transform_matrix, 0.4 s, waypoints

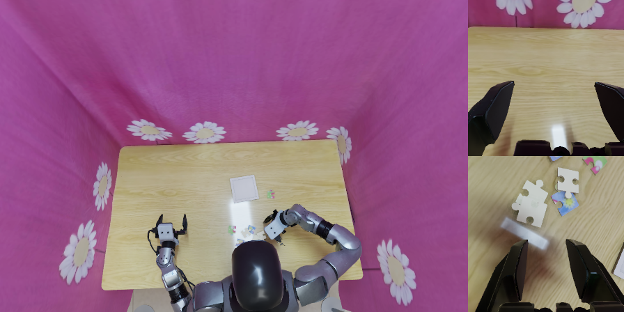R 211 -85 39, -8 50 -86, 84 50 22, 37. L 271 278 99, 94 -9 -31, -9 -100 2, 82. Camera 53 55 1151, 39 -3 -92, -9 -100 -1
right matrix: -0.544 0.836 -0.079 0.211 0.702 0.504 0.503 -0.085 0.460 0.218 -0.861 0.039; gripper: 0.037
left matrix: 0.314 -0.093 0.945 0.271 -0.013 -0.996 -0.093 0.278 0.949 0.017 -0.314 0.099; gripper: 0.082

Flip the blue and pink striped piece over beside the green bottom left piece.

right matrix: -0.202 0.955 -0.219 0.188 0.554 0.295 0.779 -0.077 0.808 0.036 -0.588 0.026; gripper: 0.036
left matrix: 0.314 -0.092 0.945 0.271 -0.013 -0.996 -0.093 0.278 0.949 0.017 -0.313 0.099
